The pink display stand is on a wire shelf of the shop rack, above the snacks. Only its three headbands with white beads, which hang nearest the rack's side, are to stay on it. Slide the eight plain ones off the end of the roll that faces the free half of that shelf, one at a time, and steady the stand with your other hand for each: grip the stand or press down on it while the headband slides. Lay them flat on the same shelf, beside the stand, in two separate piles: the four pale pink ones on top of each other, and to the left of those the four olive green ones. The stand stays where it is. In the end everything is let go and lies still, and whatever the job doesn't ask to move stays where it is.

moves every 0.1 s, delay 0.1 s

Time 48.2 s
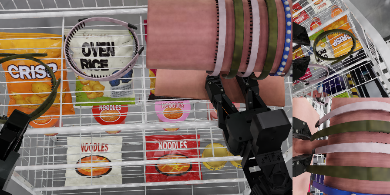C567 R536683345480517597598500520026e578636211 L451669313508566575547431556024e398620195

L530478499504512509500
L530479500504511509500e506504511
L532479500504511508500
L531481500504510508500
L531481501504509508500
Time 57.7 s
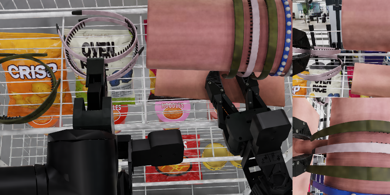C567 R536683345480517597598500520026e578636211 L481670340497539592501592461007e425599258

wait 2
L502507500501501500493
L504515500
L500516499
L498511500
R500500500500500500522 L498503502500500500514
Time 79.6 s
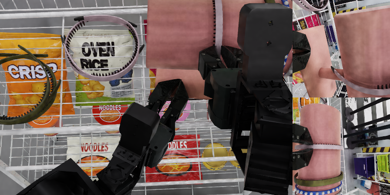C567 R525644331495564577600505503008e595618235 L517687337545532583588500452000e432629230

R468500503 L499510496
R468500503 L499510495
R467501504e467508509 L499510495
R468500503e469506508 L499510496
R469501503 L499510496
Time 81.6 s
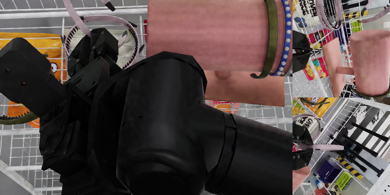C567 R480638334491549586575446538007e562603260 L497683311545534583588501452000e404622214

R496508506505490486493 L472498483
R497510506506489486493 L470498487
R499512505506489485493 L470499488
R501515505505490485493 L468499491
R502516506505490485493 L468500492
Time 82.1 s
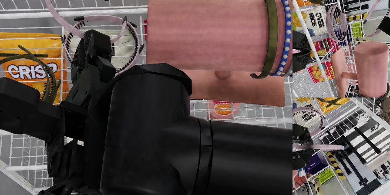C567 R478643336485543589550426544008e562597263 L481682303545534583588500452000e394615206

R503518505505489485493 L468499495
R504520504505489485493 L467500496
R506522505505490485493 L480501498
R506523505505490485493 L494502499
R505522504505490486493
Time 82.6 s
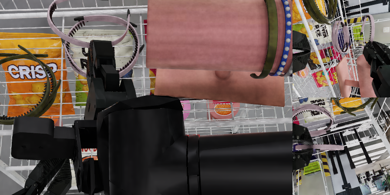C567 R479654338479539589520412544008e561592265 L467682300545534583588501452000e388608203

R506520503505491488493
R505516502504493491493e501504498
R504513502502495493493e502506498
R505513500501497494493
R505510501502497495493
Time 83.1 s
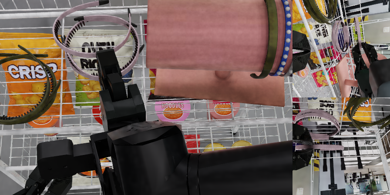C567 R481663339473537589499408538008e561592265 L468682300545534583588500452000e388608203

R502508501502497496493
R502506502501497497493
R502505502501497497493
R503505502502498497493e503507497
R502504501502498497493e503509496
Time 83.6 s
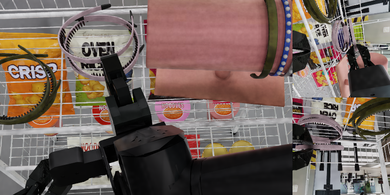C567 R482667340471537588491407536008e561592265 L468682300545534583588500452000e388608203

R502504499
hold
hold
hold
R500506501500501500493
R500512502
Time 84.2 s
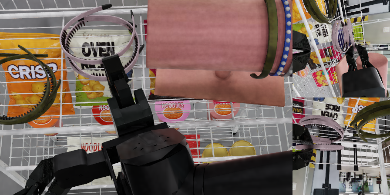C567 R483668340471537588488407535008e562594264 L468682300545534583588500452000e388608203

R499512501
R500509501
R500502501500500500514e502508496
R500497502500500500514e504506497
R500506501491501498511
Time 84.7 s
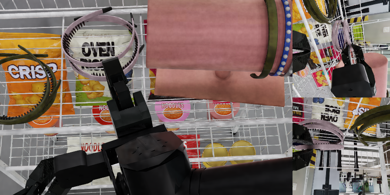C567 R483672340471536589488407535013e560597263 L468682300545534583588500452000e388608203

R498515500484500496505
R498512503484500496500
R501514503484500495500
R501509502484500495500e494487505
R501503502484500495500e495487505
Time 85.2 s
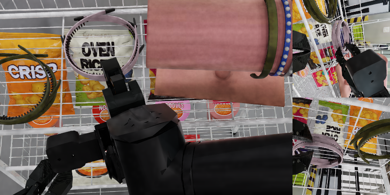C567 R483680339476563574481422560020e558591266 L468682300545534583588500452000e388608203

R501498499491500498500
R501495497
R506491483501502506505
R508484475501504512505
R510480473500504514500e546515488
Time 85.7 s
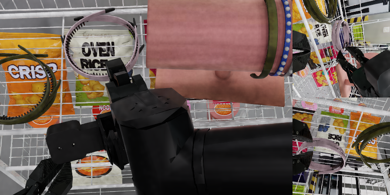C567 R487677334475569568487428568023e566590265 L468682300545534583588500452000e388608203

R510478474500504514500e545516484
R513478476499505515500
R514477478499506515500
R516475483498507514500 L514500501
R517476484497507514500 L528501503
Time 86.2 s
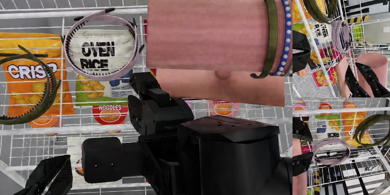C567 R495667324467563570510428569025e586595259 L469682300545534582588500452000e389609203

R520474488498508514500 L536499505
R521476487498509514500 L533499507
R521475490497510514500 L533499509
R522476491496510513500 L532499511
R524475495497512513500 L530500514
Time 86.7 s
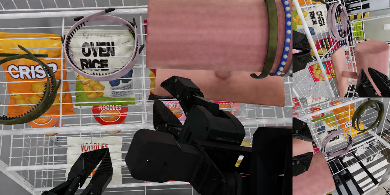C567 R506655319464560572537439570025e603597248 L486682304545534582588500452000e397617207

R525476495497512513500e521507474 L529501516
R526478497496513514500e519506474 L528500518e524516508
R528479498495514514500 L526501519e524515508
R528480500496515513500 L524501522
R527482502496516512500 L523502524
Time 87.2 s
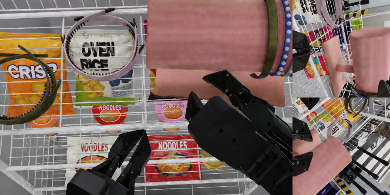C567 R520644317467558574566458562025e614598237 L501683312546534582588499452000e408625213

R525486502496515511500 L521500527
R526487504496516511500 L519501528
R525490503496516511500 L518501530
R524492505496516511500 L517501530
R522496505496516510500e502507490 L513502529
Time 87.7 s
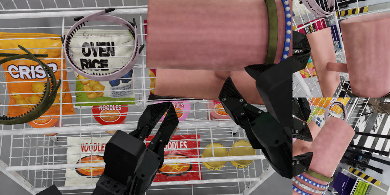C567 R533637318477559577588479542025e619597230 L513683326546534582587500451000e421629222

R519498506497514508500e499508492 L509502526
R513499504498510506500 L506502521
R514500505498511506500 L502506512
R514501504497512507500 L499508505
R512502504497511506500 L497509501
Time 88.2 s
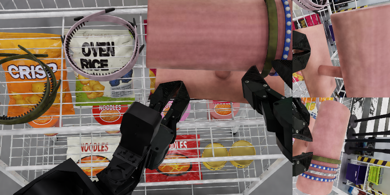C567 R541636320487562578597493522025e620599226 L517685335546534582588500452000e430629228

R507501503499506503500 L499505500
R505502503499505503500 L500505500
R507502503499507504500 L500505500
R507502503499507504500 L499507500
R507503503498507504500 L498509499
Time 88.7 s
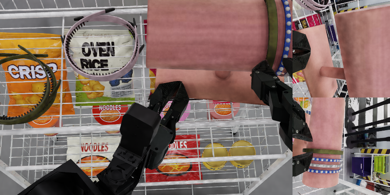C567 R545637322492563577600501509025e619601226 L517687336546533583588500452000e431630228

R507503503498507504500 L497511498
R505502503499504502500 L497511498
R502501501 L496510497
L496510496
L496510496
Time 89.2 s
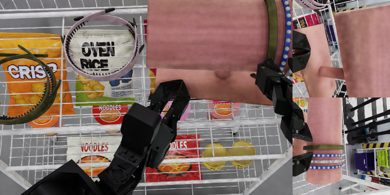C567 R547638323495564576600505502025e617602226 L518687337546532583588500452000e432630228

L496510496
L496510496
L496510496
L496510496
L496510496
R500504515493503499500 L496510496
R501507529486505497500 L496510496
R501501526491503497500 L496510496
R503503516495502498500 L496510496
R501511509495501499500 L496510496
R501509507 L496510496
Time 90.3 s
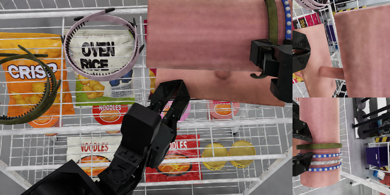C567 R547641332502575566600501496025e609603238 L518687337546532583588500452000e432630228

R501505503 L496510496
R500502501500500500475e503494502 L496510496
R499501500500500500475e503494502 L496510496
R500500500500500499483 L496510496
R499500499500500500489 L496510496
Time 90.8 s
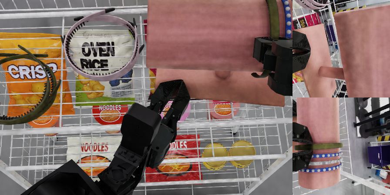C567 R547643333503576564600500496012e609602240 L518687337546532583588500452000e432630228

R499500500500500500489 L496510496
R499500500500500500489 L496510496
R491499500 L496510496
R484498501 L496510496
R474499502 L496510496
R468501503 L496510496
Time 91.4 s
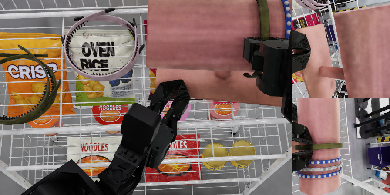C567 R542642333503576564600500496012e605603242 L518687337546532583588500452000e432630228

R464501503 L496510496
R466501503e479499518 L496510496
R466500504e479497518 L496510496
R466500503 L496510496e497498503
R466501503 L496510496e497498503
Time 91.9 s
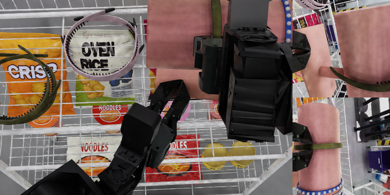C567 R522642334502576564600501496012e592605250 L518687337546532583588499452000e432630228

R466501503 L496510496
R466501504 L496510496
R466501504e476494515 L496510496
R467501503e476491515 L496510496
R466501503 L496510496
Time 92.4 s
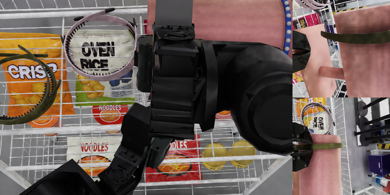C567 R506642334502577564600501496012e579605256 L518687337546532583588499452000e432629229

R467501503 L496510496
R472494502503494501490 L496501496
R476488500507488502490e508489505 L496491496
R475487497509489505490e511493502 L490491486
R471488495508492508490 L486492477
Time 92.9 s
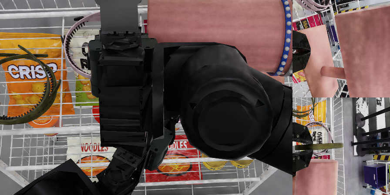C567 R488638334490571570600505508012e572603259 L516684334545533583588500452000e427628227

R468495493506495511490 L482499469
R468499493506497513490 L482498469
R467505490504498516490 L481496472
R469507490503499518490 L480496473
R473511491501500518490 L477497474
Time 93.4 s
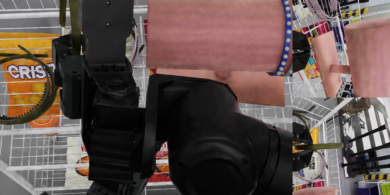C567 R473636331471559575595528515012e572608255 L507684320545534582588500452000e415627220

R474513491500501518490 L476498475
R478515493499501518490 L474498478
R481518494497501518490 L473497480
R486519496496502517490 L470498482
R487518496496502517490 L470498483e479488481
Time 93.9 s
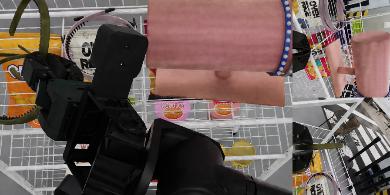C567 R461642327453548574580558513012e570620245 L494683309545534582588500452000e403621211

R489519497495503517490 L469498486e480487482
R490520498494502517490 L468498489
R492521498493502517490e496510487 L466498492
R496522500493502517490 L466499492
R496521499493501515490 L467498495
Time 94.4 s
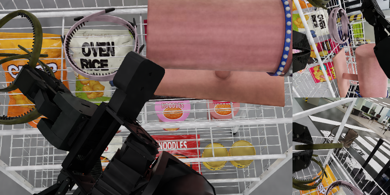C567 R455650326441538571557582504012e567627237 L478682302545534582588500452000e393614204

R499520500493502513490 L471499497
R500514501495502510490 L478499499
R500516500494501510490 L488501499
R500515501494501511490 L496500500
R502515502495501509490e501500500
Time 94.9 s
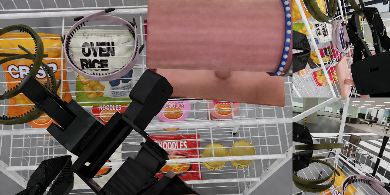C567 R453659325433531568535593491012e566630232 L468682300545534582588500452000e388609201

R501509501497500505490e503497504
R502507501498500503490
R501507501497500504490
R502510501497500505490
R501508501497500505490
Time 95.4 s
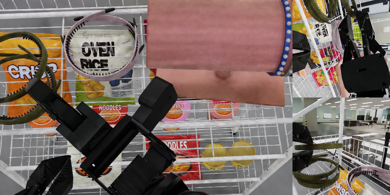C567 R453662326430529566527595486012e566630232 L468682300545534582588500452000e388609201

R501510501496501505490
R501507501497501505490e502497505
R501505500e504497505
R501502501
hold
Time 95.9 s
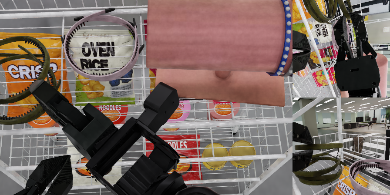C567 R453665326429527565520596481012e566630232 L468682300545534582588500452000e388609201

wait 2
R500508498500499499490
R500515497
R500515498
R500511499
R500504499500500500514
